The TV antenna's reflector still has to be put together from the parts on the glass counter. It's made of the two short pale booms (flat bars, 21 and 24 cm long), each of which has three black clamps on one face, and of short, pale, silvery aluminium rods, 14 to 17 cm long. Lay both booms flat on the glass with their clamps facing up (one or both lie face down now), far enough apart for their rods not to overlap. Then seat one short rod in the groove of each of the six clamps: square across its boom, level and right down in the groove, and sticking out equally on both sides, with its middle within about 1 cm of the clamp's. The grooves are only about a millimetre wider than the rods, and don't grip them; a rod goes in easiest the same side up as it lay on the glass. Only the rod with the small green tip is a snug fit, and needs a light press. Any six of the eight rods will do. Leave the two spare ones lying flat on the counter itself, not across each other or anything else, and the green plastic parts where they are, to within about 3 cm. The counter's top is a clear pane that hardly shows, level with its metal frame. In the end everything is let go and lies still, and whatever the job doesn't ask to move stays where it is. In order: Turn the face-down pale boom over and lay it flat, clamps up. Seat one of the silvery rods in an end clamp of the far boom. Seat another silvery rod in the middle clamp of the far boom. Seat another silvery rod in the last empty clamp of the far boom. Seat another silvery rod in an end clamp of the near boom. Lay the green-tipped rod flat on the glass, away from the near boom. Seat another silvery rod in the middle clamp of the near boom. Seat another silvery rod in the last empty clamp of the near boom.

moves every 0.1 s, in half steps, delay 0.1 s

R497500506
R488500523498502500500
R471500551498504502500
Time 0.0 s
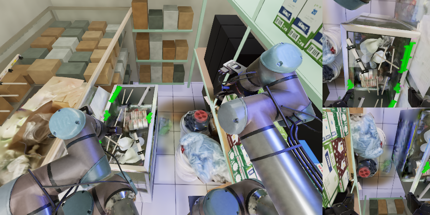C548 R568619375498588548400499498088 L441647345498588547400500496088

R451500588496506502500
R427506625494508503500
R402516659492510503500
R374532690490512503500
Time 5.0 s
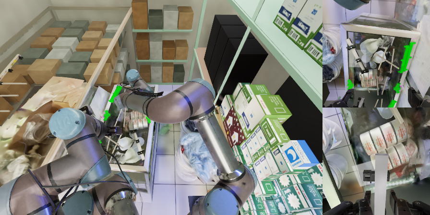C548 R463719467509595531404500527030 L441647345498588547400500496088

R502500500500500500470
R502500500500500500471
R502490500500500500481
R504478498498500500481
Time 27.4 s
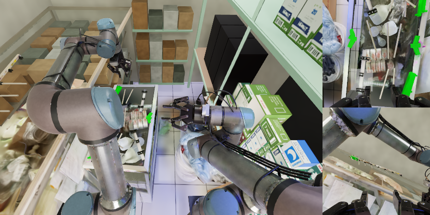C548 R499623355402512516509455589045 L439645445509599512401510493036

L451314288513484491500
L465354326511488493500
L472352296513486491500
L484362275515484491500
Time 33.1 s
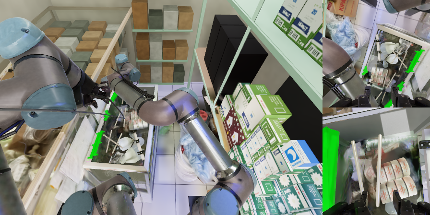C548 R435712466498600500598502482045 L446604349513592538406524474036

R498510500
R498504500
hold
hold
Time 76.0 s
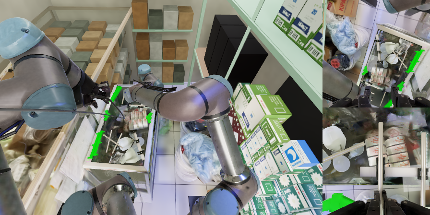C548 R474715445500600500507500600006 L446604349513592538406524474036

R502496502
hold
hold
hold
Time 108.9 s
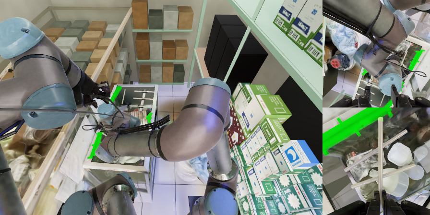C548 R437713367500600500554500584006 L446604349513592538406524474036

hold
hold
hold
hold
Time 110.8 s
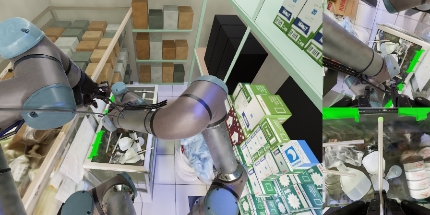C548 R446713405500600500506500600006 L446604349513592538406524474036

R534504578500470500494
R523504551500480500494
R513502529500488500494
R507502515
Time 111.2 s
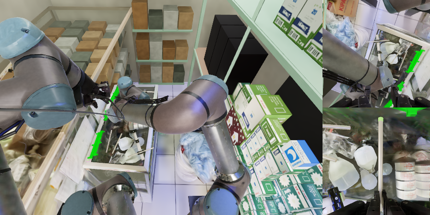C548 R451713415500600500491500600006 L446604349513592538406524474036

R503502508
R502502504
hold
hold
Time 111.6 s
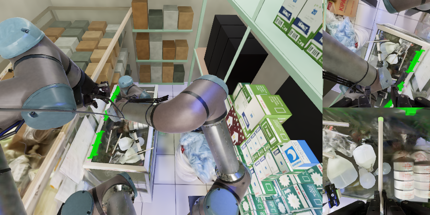C548 R451713416500600500490500599006 L446604349513592538406524474036

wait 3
R500508498
R500518498
R500526500
R500534498
R500536498
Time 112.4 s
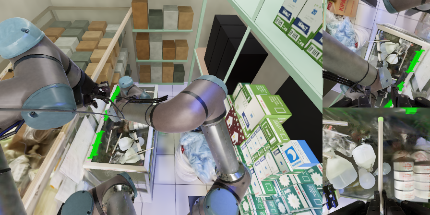C548 R451716417500600500490500599006 L446604349513592538406524474036

R500536498
R500530498
R500524498
R500518498
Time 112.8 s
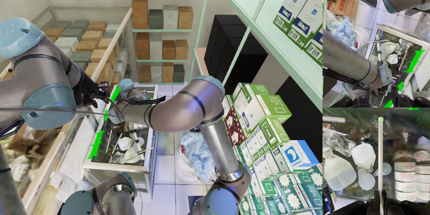C548 R451719417500600500490500600006 L446604349513592538406524474036

R500512498
R500510498
R500506498500500500530
R500504498500500500530
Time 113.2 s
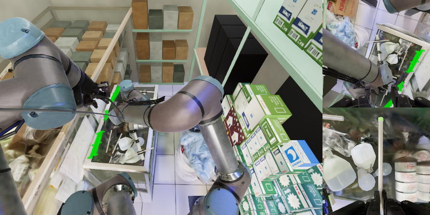C548 R451721417500600500490500600006 L446604349513592538406524474036

R500494498500500500530
R500482498500500500530
R500472498500500500517
R500462500
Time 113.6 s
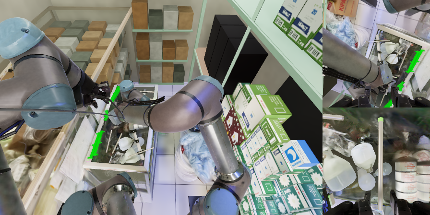C548 R451720416500600500490500600036 L446604349513592538406524474036

R498456500
R498454502
R498464500
R498474500
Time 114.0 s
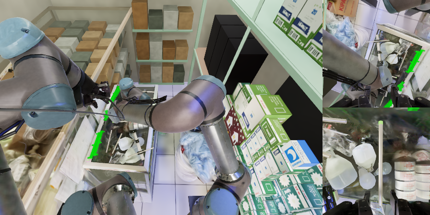C548 R451716416500600500490500600036 L446604349513592538406524474036

R498482500
R498488500
R498492502
R498494502
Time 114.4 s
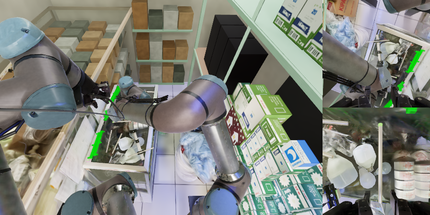C548 R451714416500600500490500600036 L446604349513592538406524474036

R498496500
hold
hold
hold
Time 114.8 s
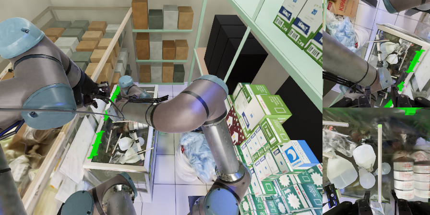C548 R451713416500600500490500600036 L446604349513592538406524474036

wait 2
R500502498498498500500
R495502489498488500500
R486502478498474500500
R478502464500456498500
R467502450500440498500
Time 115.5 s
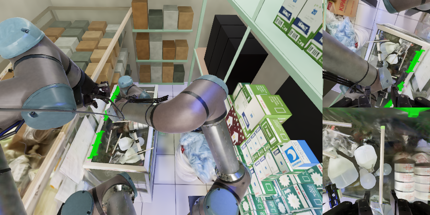C548 R450714415500600500484500599036 L446604349513592538406524474036

R460500436500424500500
R455500427500412500500
R452500419500402500500
R449500410500396500500
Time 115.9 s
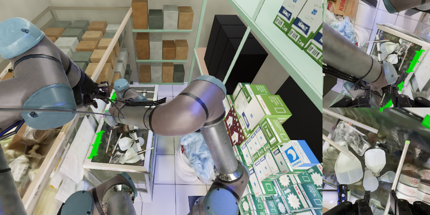C548 R445714407500600500453500588036 L446604349513592538406524474036

R451500409500394500500
R453500409500394500500
R457500411500398500500
R462502418500406500500
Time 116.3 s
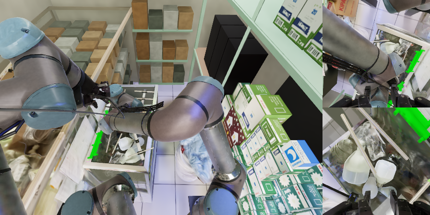C548 R439714396500600500419500559036 L446604349513592538406524474036

R467502426500418500500
R474502439500432500500
R481500454500450500500
R489500471500468500500
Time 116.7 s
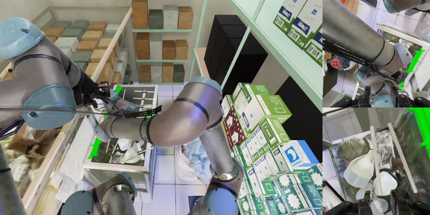C548 R435714388500600500404500530036 L446604349513592538406524474036

R494500483500482500500
R497500492500490500500
R498500496
hold
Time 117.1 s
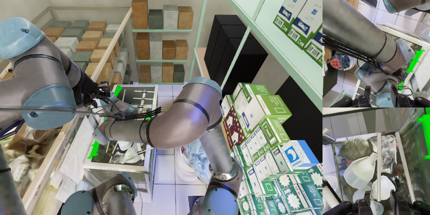C548 R434714386500600500402500522036 L446604349513592538406524474036

hold
hold
hold
hold
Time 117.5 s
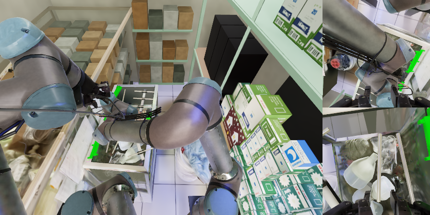C548 R434714385500600500402500521036 L446604349513592538406524474036

R500510500500502500490
R502520500500502500490
R502530500500500500490
R502538498
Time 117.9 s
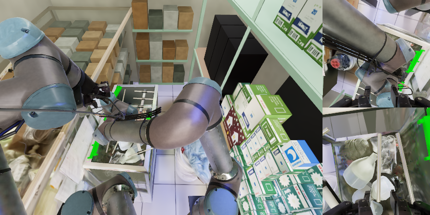C548 R434715385500600500402500522027 L446604349513592538406524474036

R502532498
R502532498
R502532498
R502530498
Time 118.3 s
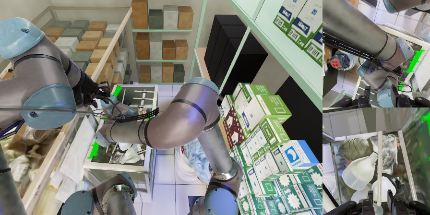C548 R434718385500600500402500521026 L446604349513592538406524474036

R502524500
R502516500
R500510500
R500508500
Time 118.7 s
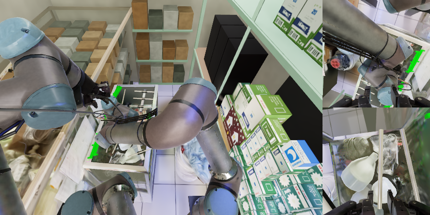C548 R434721385500600500402500521026 L446604349513592538406524474036

R500506500
R500504500
hold
hold
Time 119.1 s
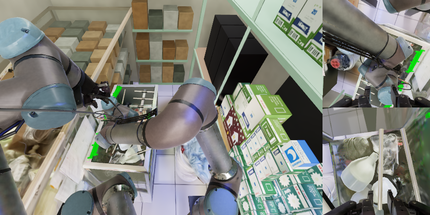C548 R434721385500600500402500521026 L446604349513592538406524474036

hold
R500500500500500500492
R500500500500500500492
R500500500500500500492
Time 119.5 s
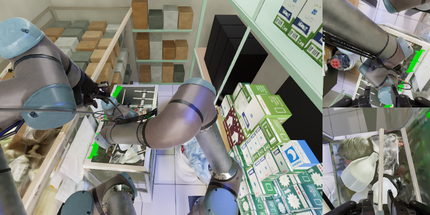C548 R435721385500600500402500521026 L446604349513592538406524474036

hold
hold
hold
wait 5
R500500500500500500482
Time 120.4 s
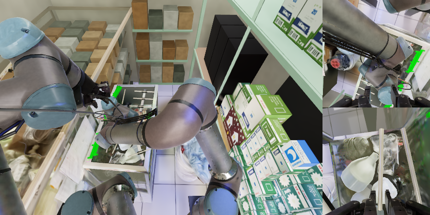C548 R435721385500600500402500521018 L446604349513592538406524474036

R500500500500500500482
R500500500500500500482
hold
R500500500500500500494
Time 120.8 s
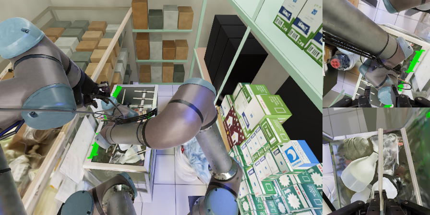C548 R435721385500600500402500521006 L446604349513592538406524474036

R500500500500500500494
R500500500500500500494
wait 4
R500492500
R500482500
R500474500
R500466500
R498462502
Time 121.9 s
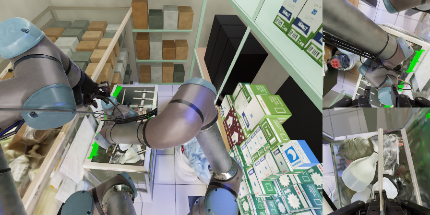C548 R435720385501600500402501521006 L446604349513592538406524474036

R498462502
R498462502
R500462502
R500470500
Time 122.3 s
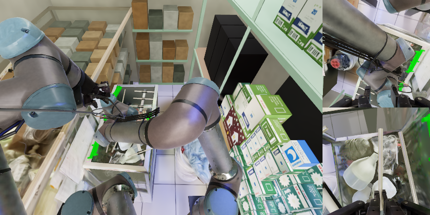C548 R435716385501600500402501521006 L446604349513592538406524474036

R500478500
R500486500
R500490502
R498494502
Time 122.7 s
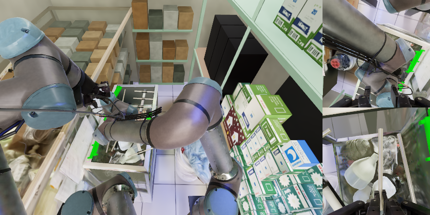C548 R435714385501600500402501521006 L446604349513592538406524474036

R498496502
hold
hold
hold
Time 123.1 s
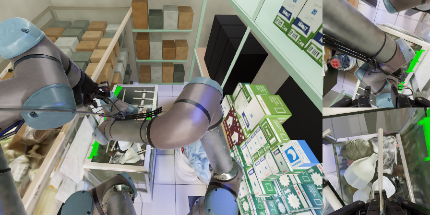C548 R434713385500600500402500521006 L446604349513592538406524474036

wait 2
R506500499500504500494
R520500500500514500494
R542500498500530500494
R571502497500550500494
R595502494500566500494
R617502492500582500494
